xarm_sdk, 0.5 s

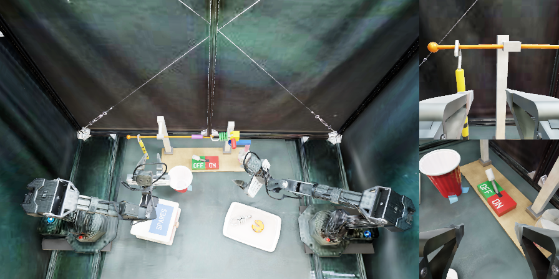R 188 -114 149, 40 71 -58, 86 -50 -1, 61. L 218 216 238, 100 -1 0, -1 -100 -1, 39. Camera -210 14 1242, 45 -1 -89, 1 -100 2
right.set_servo_cartesian([187.7, -114.0, 149.1, -178.6, -54.5, 58.7])
right.set_gripper_position(801)
left.set_servo_cartesian([217.5, 215.8, 238.1, -90.5, -89.6, -90.0])
left.set_gripper_position(515)

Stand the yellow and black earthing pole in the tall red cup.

right.set_servo_cartesian([187.8, -114.1, 149.0, -178.6, -54.5, 58.7])
right.set_gripper_position(787)
left.set_servo_cartesian([239.2, 261.0, 240.0, -12.9, -88.3, -163.9])
left.set_gripper_position(527)
